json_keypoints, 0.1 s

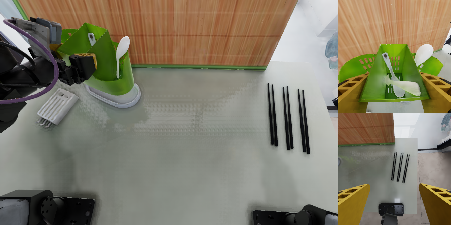R 276 -351 312, 45 2 -89, 0 -100 -3, 93. L 379 258 220, 87 -38 -32, -39 -92 1, 77. Camera 61 -4 543, 43 5 -90, 6 -100 -3
{"right": {"points": [222.8, -353.6, 419.5, 276.7, -294.4, 313.8, 276.3, -407.3, 310.7]}, "left": {"points": [274.7, 303.1, 258.3, 360.0, 213.3, 220.8, 398.1, 302.4, 219.4]}}

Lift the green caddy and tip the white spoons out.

{"right": {"points": [222.7, -353.5, 419.6, 276.6, -294.3, 313.9, 276.3, -407.2, 310.8]}, "left": {"points": [262.3, 286.9, 274.7, 355.2, 220.0, 229.2, 375.3, 272.3, 227.9]}}
